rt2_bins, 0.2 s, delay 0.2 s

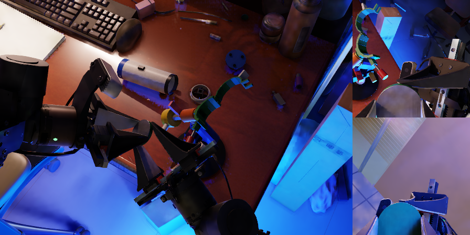R 263 65 338, 73 60 31, -35 73 -59, 41. L 267 80 350, 19 -85 -49, -83 -41 38, 41. Camera 2 -4 879, 48 4 -88, 2 -100 -3

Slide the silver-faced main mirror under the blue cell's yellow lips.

0 129 128 128 128 128 128 85 129 128 128 128 126 128 255
